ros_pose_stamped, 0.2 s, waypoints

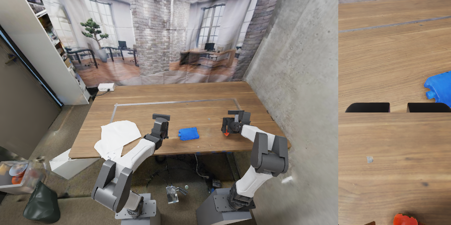R 410 -338 54, 71 6 -70, 0 -100 -8, 63. L 374 93 129, 81 -18 -56, -22 -98 0, 0. Camera -113 77 861, 66 -3 -75, -6 -100 -2
right_pose: {position: {x: 0.4104, y: -0.3379, z: 0.0544}, orientation: {x: -0.923, y: 0.015, z: -0.384, w: 0.037}}
right_gripper: {position: 0.0626}
left_pose: {position: {x: 0.3742, y: 0.0935, z: 0.1291}, orientation: {x: 0.879, y: -0.095, z: 0.465, w: 0.053}}
left_gripper: {position: 0.0000}

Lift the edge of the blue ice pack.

right_pose: {position: {x: 0.4120, y: -0.2737, z: 0.1067}, orientation: {x: -0.891, y: 0.075, z: -0.406, w: 0.191}}
right_gripper: {position: 0.0619}
left_pose: {position: {x: 0.3909, y: 0.0386, z: 0.0933}, orientation: {x: 0.868, y: -0.114, z: 0.479, w: 0.067}}
